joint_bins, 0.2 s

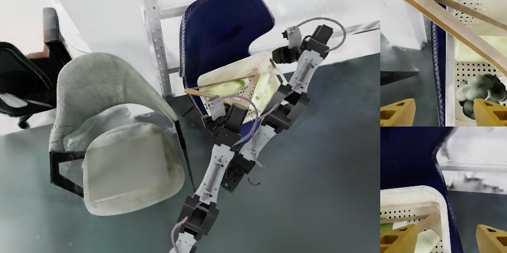R joints -87 115 107 -55 -32 -41, 118 -703 189, 56 -35 -75, -59 -81 -6, 51. L joints -78 133 123 -43 -29 -40, 202 -322 149, 59 -40 -70, -50 -86 7, 51. Camera 72 18 1046, 18 -26 -95, -81 -58 0

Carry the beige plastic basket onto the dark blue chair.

129 127 127 129 130 132 141 128 129 127 127 129 126 141
